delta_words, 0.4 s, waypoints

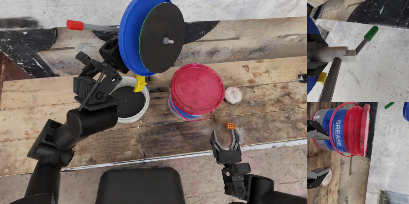R 319 742 137, -6 7 100, 99 -11 6, 64. L -17 447 363, 58 -4 81, -40 -88 24, 30. Camera 865, 5 94 33, 100 -5 0

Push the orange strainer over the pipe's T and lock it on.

R right 83 down 81 near 4 tipnear 13 cw 11 tipleft 7 open 1 L right 0 tipaway 0 close 30
